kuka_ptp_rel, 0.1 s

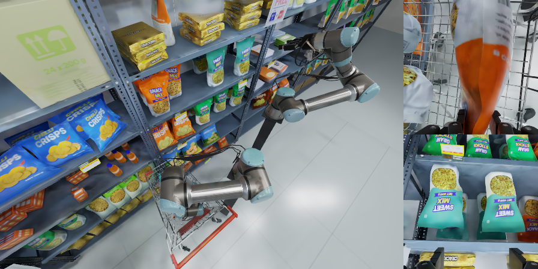R joints 129 -159 123 -103 -138 31, 131 -283 393, 87 -25 -42, 28 96 -1, 79. L joints 129 1 103 -198 -102 -37, 300 649 -592, 18 -11 -98, -95 23 -20, 33. Camera 5 788 844, 32 -50 -81, -84 -54 0

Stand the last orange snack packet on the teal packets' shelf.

R: GRIP(79.9)
L: PTP_REL {A1 0.23, A2 -2.33, A3 1.61, A4 0.97, A5 -0.28, A6 -1.69}
L: GRIP(0.3)
